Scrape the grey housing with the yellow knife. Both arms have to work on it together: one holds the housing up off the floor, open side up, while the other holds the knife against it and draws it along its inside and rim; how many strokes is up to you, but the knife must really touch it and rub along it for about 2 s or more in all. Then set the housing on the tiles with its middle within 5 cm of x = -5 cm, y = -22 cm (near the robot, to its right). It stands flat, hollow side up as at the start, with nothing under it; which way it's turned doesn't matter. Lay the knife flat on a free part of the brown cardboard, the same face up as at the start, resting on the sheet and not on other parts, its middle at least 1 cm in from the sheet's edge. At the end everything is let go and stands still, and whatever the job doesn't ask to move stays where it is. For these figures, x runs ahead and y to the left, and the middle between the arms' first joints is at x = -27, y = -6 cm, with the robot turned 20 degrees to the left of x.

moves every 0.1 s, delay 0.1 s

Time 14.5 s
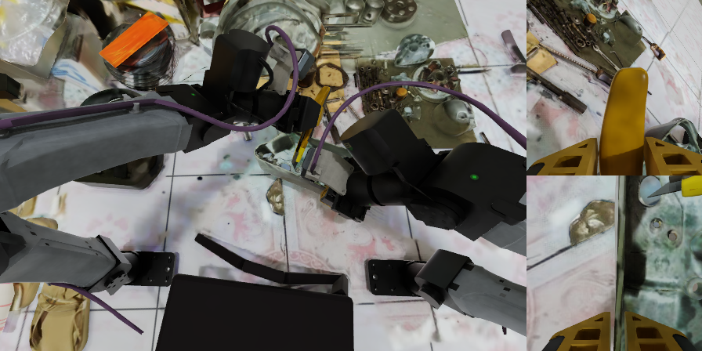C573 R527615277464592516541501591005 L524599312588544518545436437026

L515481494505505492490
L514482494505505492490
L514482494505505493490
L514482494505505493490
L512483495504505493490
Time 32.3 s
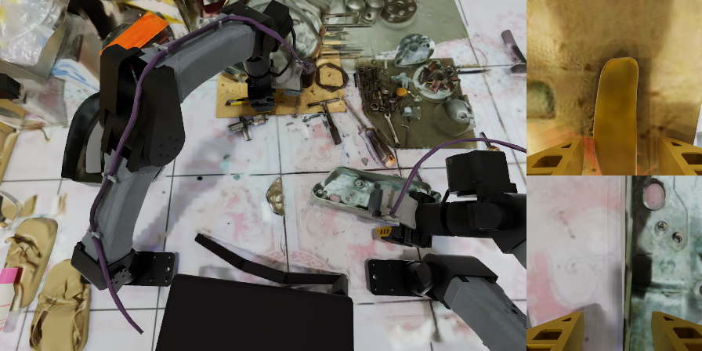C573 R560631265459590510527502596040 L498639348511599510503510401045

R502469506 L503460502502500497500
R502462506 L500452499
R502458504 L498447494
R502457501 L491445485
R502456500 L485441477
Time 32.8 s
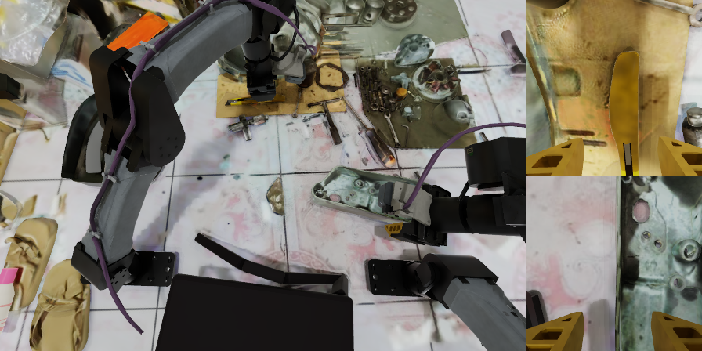C573 R560618266459590512527499596040 L498628347510599510503509400045

R502465498 L485443476502500497500
R502473498 L487446480504500496500
R502482497 L492457486505500495500
R502484499 L494470489504500496500
R502485502 L495476491504500496500
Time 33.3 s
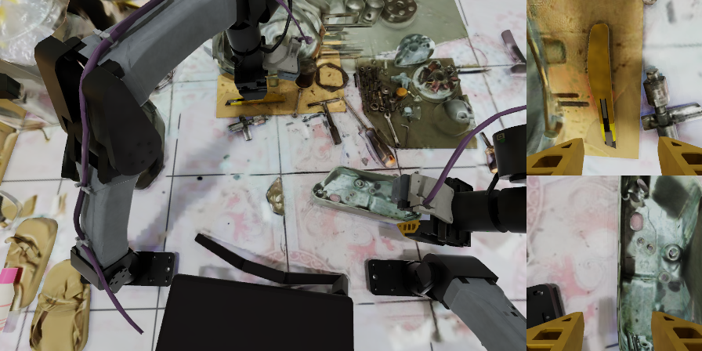C573 R560610265459590511527501596040 L493617340509599508503508400045

R502486503 L497475494505500495500
R502486504 L498471496506500494500
R502486504 L500467499508500493500
R502486505 L501468500508500493500
R502489505 L502471502508500493500
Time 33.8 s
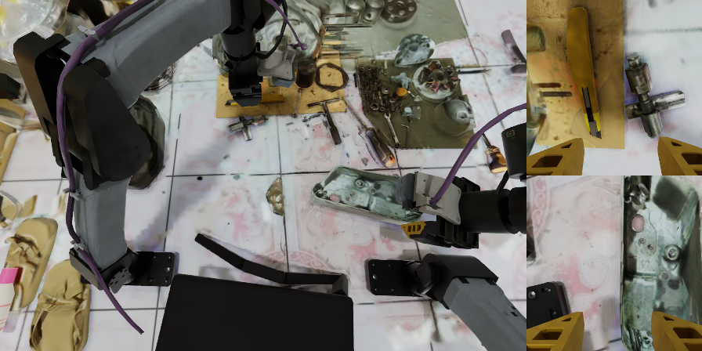C573 R560607265459590511527501596040 L490616336507600505503505400045

R502492505 L504474504507500493500
R502493505 L504476505507500494500
R502493505 L505476505507500494500
R502493505 L505476505507500494500
R502495505 L505476505507500493500
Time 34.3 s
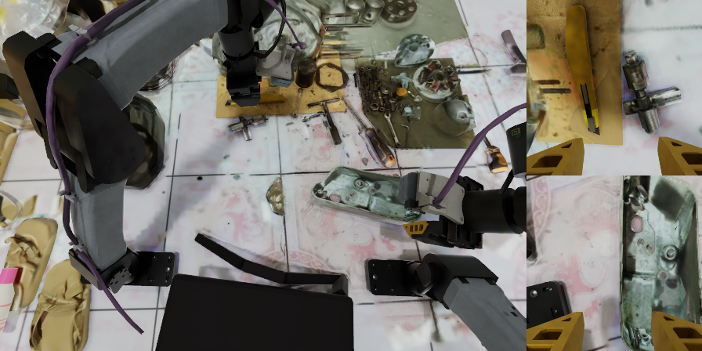C573 R561605265459591512527499596040 L490615335507600505503505400045

R501498503 L504477505507500494500
L504481504506500495500
L503490503503500497500
L502501501
L501506500
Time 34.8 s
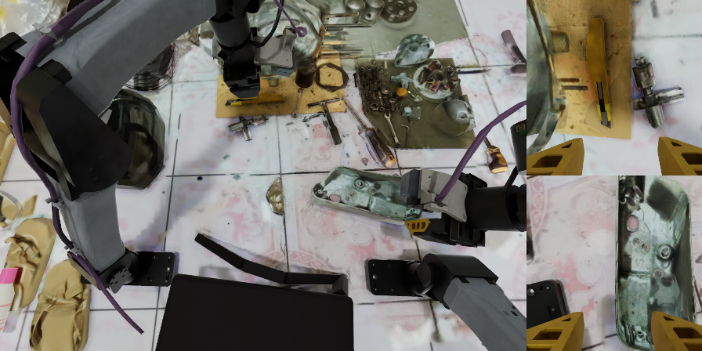C573 R561604266460591512527499596040 L490608336512598513503512401045

L501506500
L500506499
L500506499
L500506500
L500505500
L500504500
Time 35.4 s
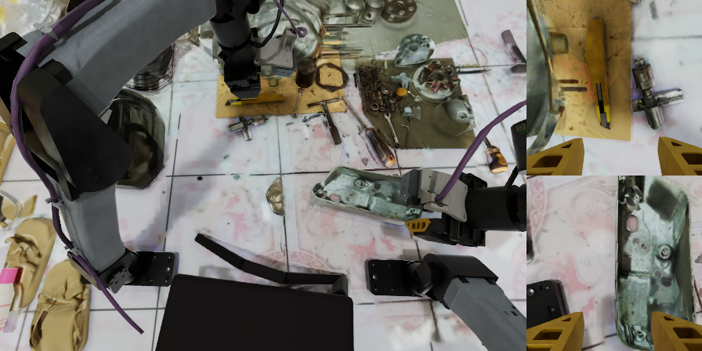C573 R561604266460591512527499596040 L491608336513598512503512401045

L500504500
L500504500
L500504500
L500504500
L500504500
L500503500
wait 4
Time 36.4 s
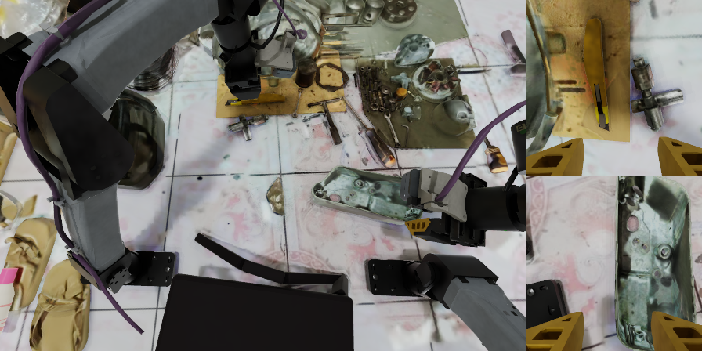C573 R561604266460591512527499596040 L491609336512599511503511401045

hold
hold
hold
hold
hold
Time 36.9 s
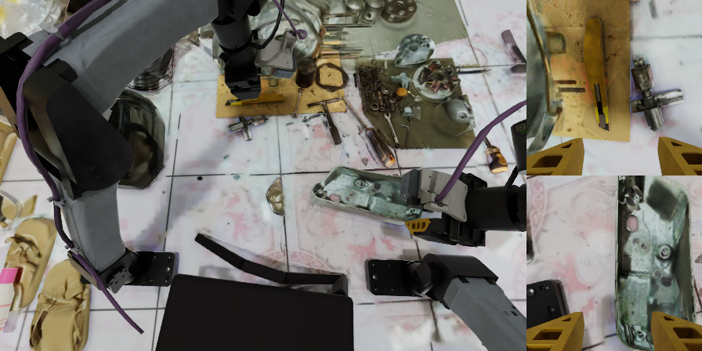C573 R561604266460591512527499596040 L491609336512599511503511401045

done
